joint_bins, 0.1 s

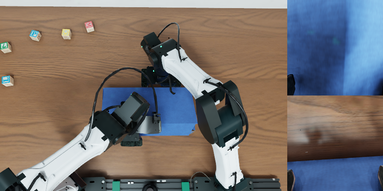R joints 30 127 101 -64 -1 29, 370 -41 57, -1 -2 -100, 0 -100 2, 93. L joints -45 76 47 -38 1 47, 211 44 111, 26 -29 -92, -97 -3 -26, 94. Camera 40 41 903, 32 -2 -95, 0 -100 2

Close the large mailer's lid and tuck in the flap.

128 128 128 128 128 128 255 131 132 132 128 130 131 255
